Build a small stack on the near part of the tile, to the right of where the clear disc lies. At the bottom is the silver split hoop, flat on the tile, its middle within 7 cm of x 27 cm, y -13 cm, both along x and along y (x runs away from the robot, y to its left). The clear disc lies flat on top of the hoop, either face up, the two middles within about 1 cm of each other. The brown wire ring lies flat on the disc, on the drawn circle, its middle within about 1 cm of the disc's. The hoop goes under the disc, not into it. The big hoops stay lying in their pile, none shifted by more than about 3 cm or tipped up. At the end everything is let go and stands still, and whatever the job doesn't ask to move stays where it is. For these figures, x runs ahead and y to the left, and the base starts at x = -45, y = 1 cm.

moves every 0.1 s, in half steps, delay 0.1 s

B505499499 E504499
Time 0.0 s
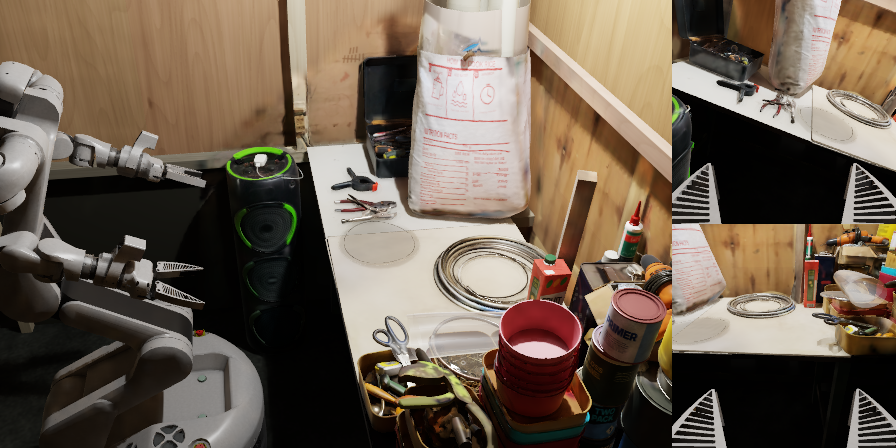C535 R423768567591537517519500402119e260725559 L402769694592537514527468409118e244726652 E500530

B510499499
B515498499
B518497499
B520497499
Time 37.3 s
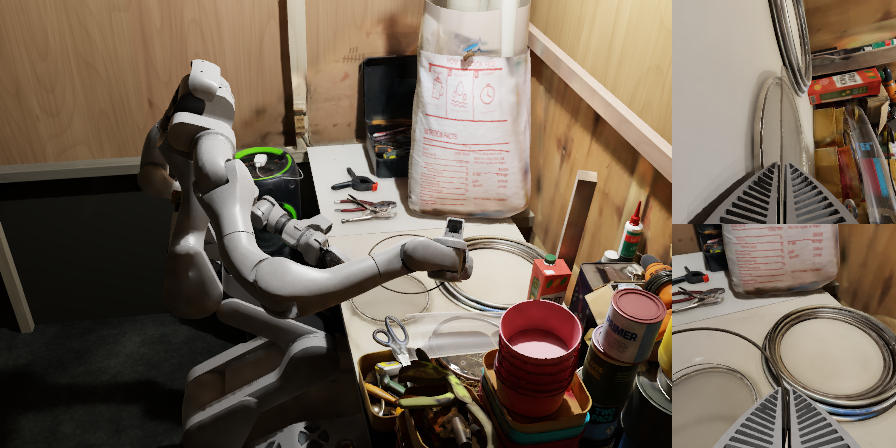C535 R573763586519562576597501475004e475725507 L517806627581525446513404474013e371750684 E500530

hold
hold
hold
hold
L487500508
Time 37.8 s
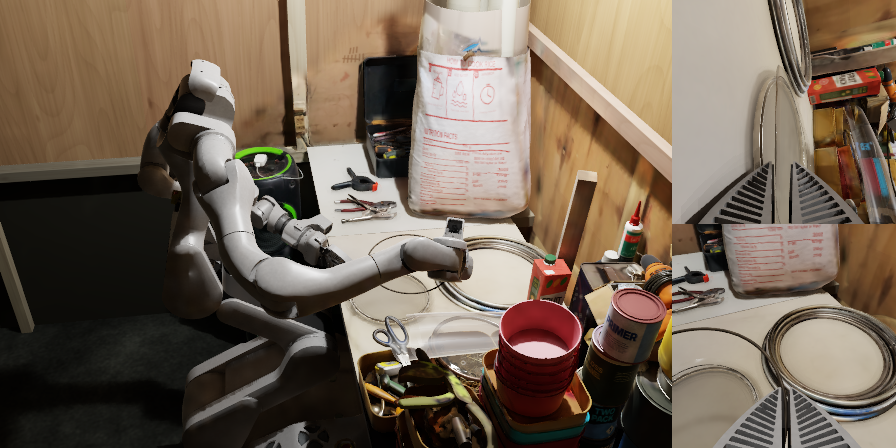C535 R573763586519562576597501475004e475725507 L517806627581525446513404474015e370749685 E500530

L475500519
L461488531
L451480536
L452456526500502500514
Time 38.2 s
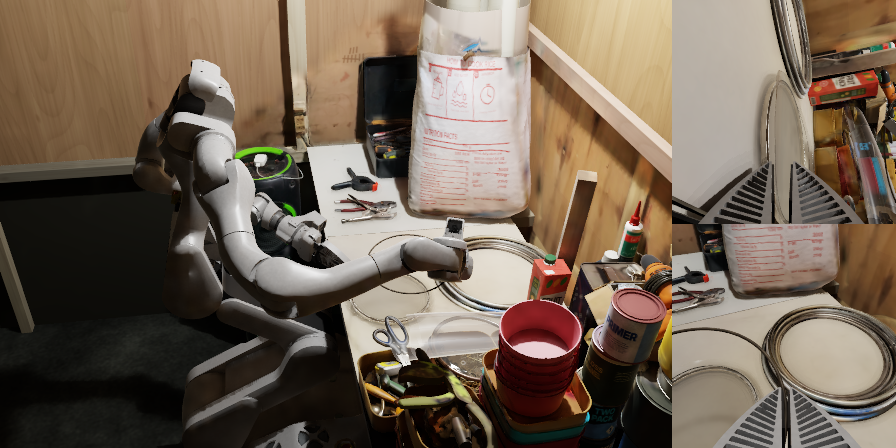C535 R573763586519562576597501475004e475725507 L510804633581525447513404474015e365744687 E500530

L461436519500502502514
L468428516500500502529
L468428514500500500523
L479458505500502500512
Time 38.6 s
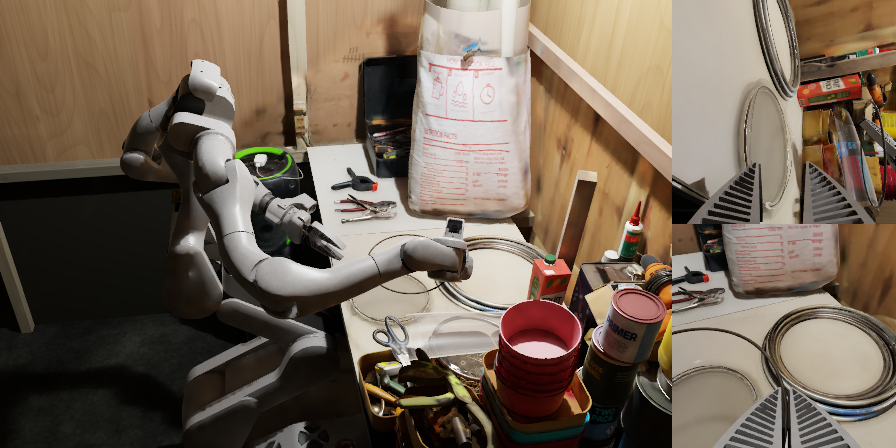C535 R573763586519562576597501475004e475725507 L504790637581525447513404474047e358736688 E500530

L490488499
hold
hold
hold
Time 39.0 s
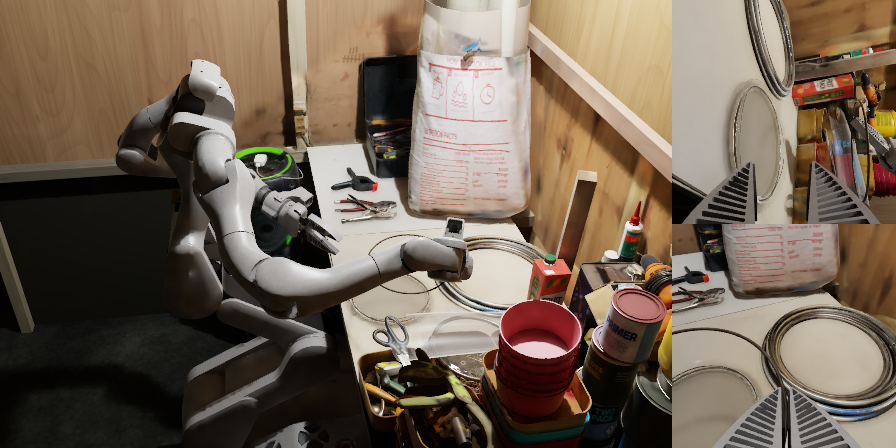C535 R573763586519562576597501475004e475725507 L503788637580525446513404474048e356734688 E500530

R492518517498502500497
R485532532496506501497
R476546543495508505497
R471550547495508505497
R474544543495508503497
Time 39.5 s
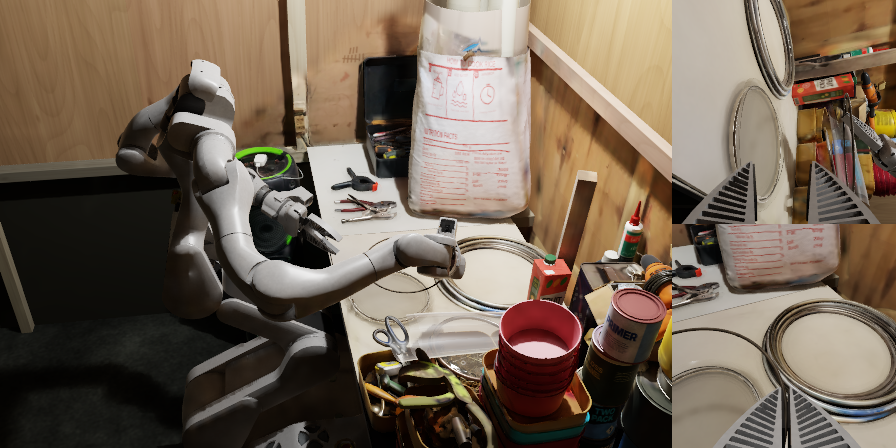C535 R570771594522565573596501470004e473727507 L503788637580525446513404474048e356734688 E500530

R474546541495508503497
R474552543495508505497
R474550543495506505497
R480560532495504505497e497536524
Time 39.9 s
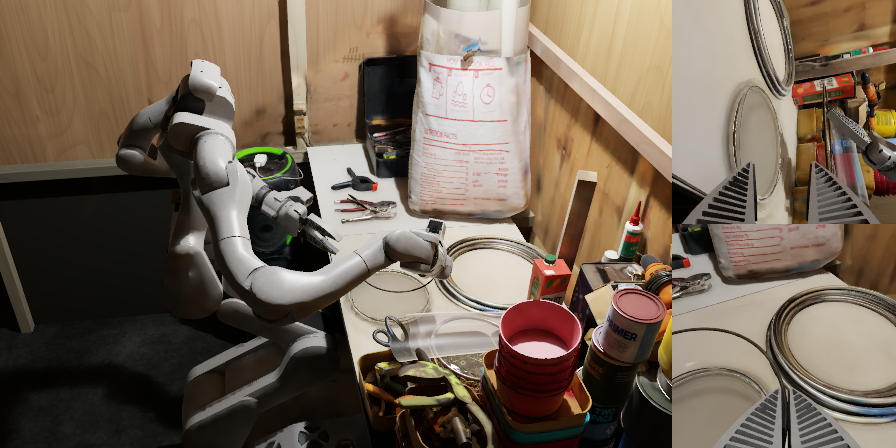C535 R566780602525568569594502465004e471732509 L503788637580525446513404474048e356734688 E500530

R487570520493504505497e496538526
R488568516495504507497
R493564509
R500570502
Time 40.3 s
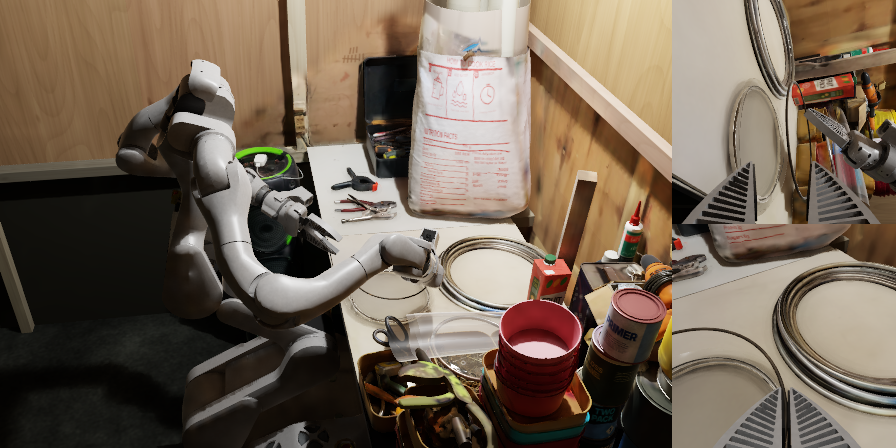C535 R564793605524571566593504463004e470738512 L503788637580525446513404474048e356734688 E500530

R500548502
R500536502
R500540500
R498536502
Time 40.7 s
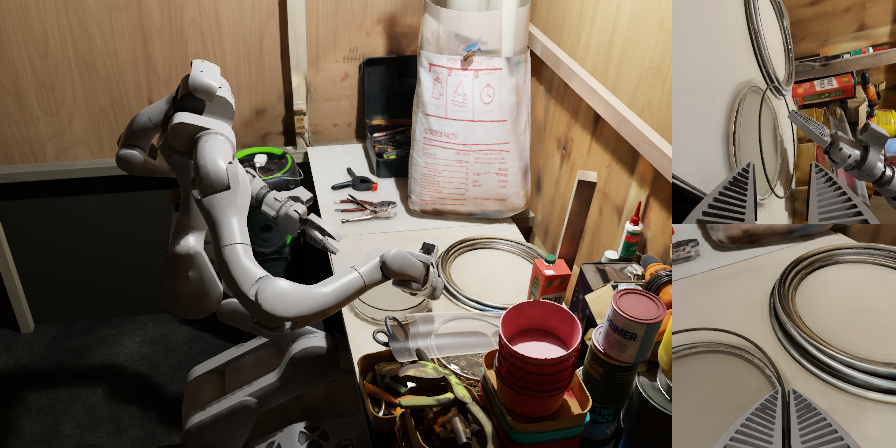C535 R564803605524571566593504463004e468741514 L503788637580525446513404474048e356734688 E500530

R500526502
R500514502
R500506502
R500504500498500500514
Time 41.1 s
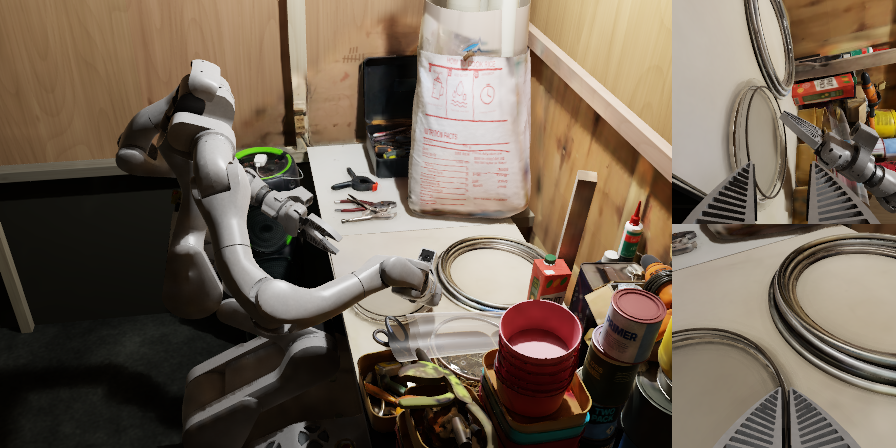C535 R564805605524571566593504463004e467742515 L503788637580525446513404474048e356734688 E500530

R500502500498500500513
R500502500498500500510
hold
hold
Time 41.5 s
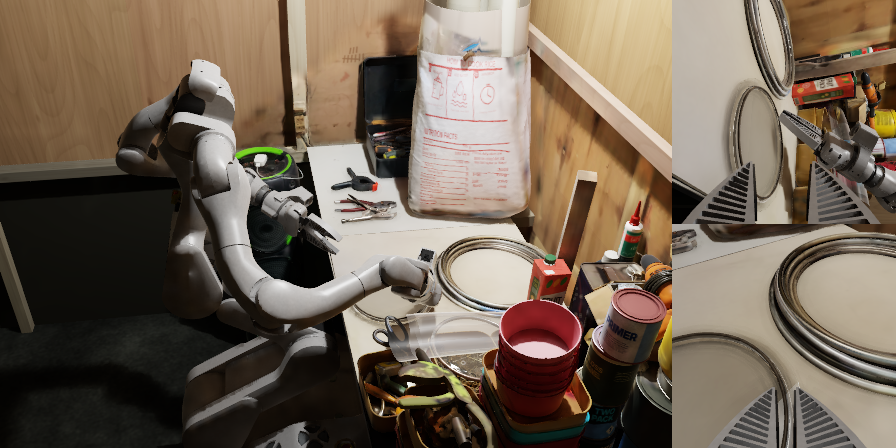C535 R564806605524571566593504463015e468742515 L503788637580525446513404474048e356734688 E500530

hold
R500484500
R500468500
R502442498502502500507
R502428500502504500507
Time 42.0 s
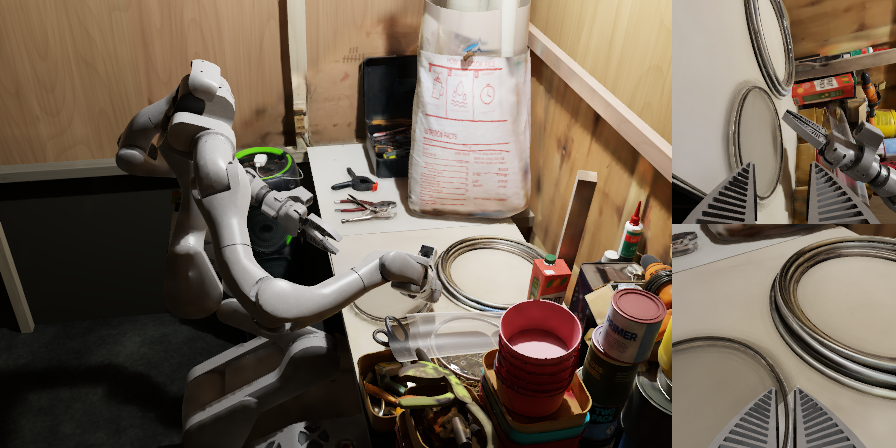C535 R564800605524571566593504462018e468740514 L503788637580525446513404474048e356734688 E500530

R500420498502508498518
R500414498505512497516
R494420497504516499522
R492422499506518501516e495512509
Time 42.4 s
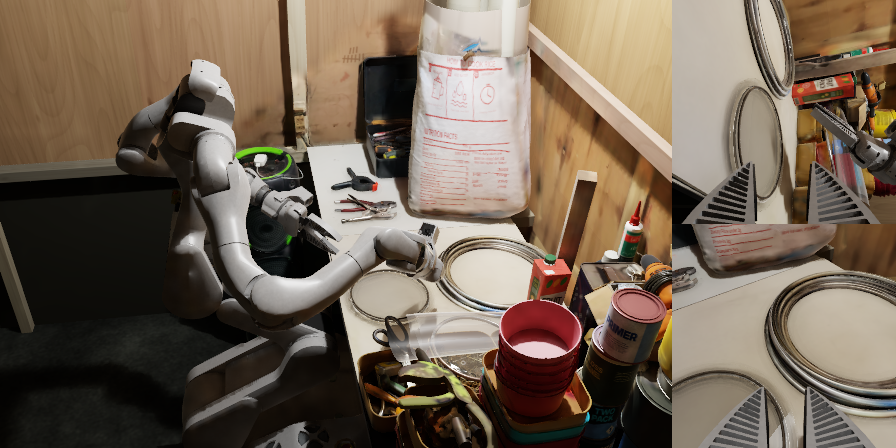C535 R565781605532569565589503454042e469738512 L503788637580525446513404474048e356734688 E500530

R490460501504510501508e496516512
R487498506
R495504503
hold
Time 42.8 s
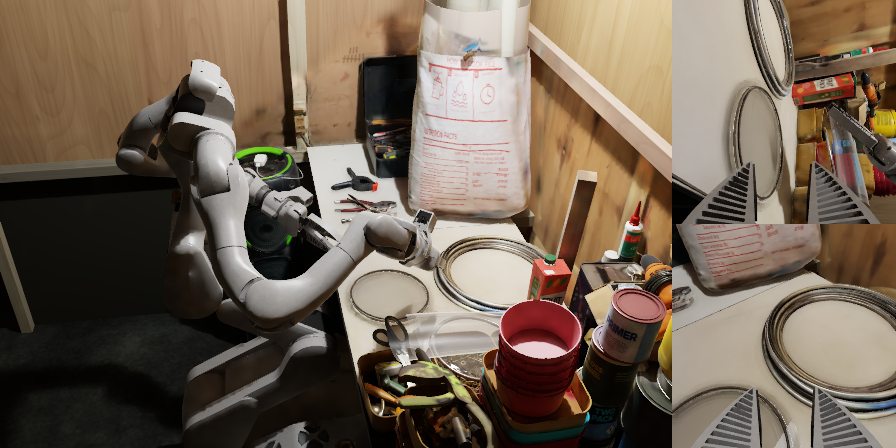C535 R564776605534568565587504450049e468739513 L503788637580525446513404474048e356734688 E500530

hold
hold
hold
hold
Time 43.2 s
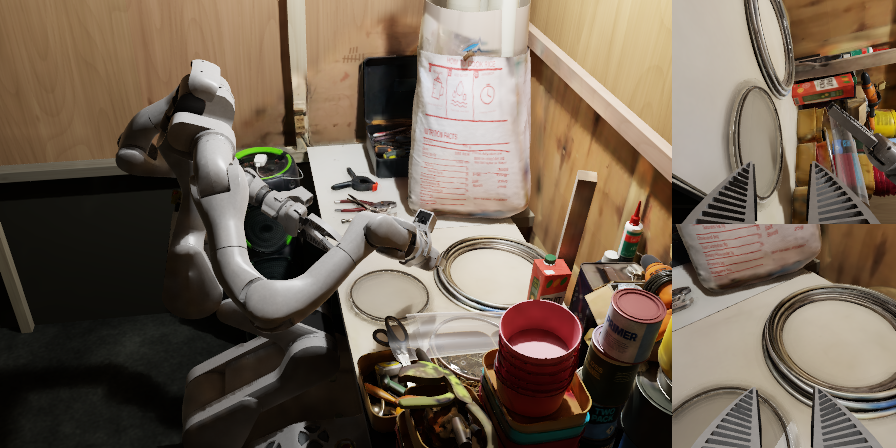C535 R564776605534568565587504450049e468739513 L503788637580525446513404474048e356734688 E500530

hold
hold
hold
hold
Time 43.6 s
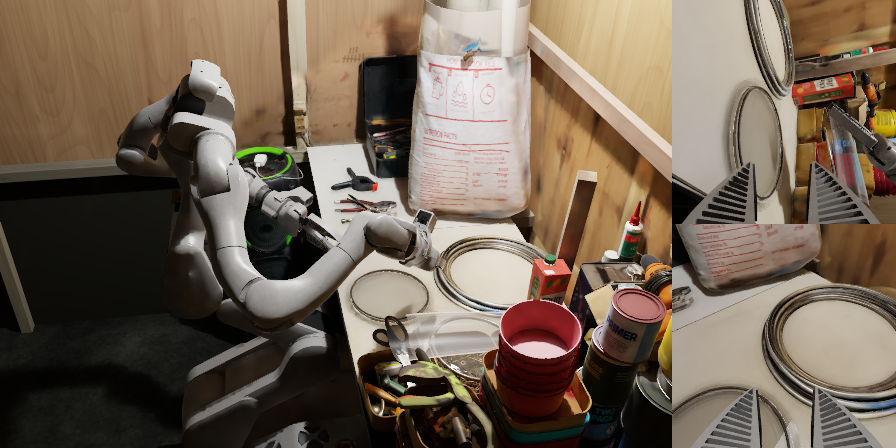C535 R564776605534568565587504450049e468739513 L503788637580525446513404474048e356734688 E500530

hold
hold
hold
hold
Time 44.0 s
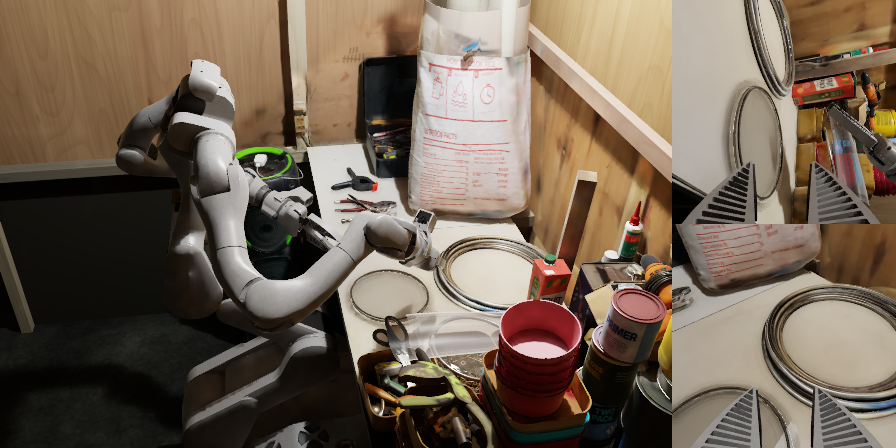C535 R564776605534568565587504450049e468739513 L503788637580525446513404474048e356734688 E500530

done
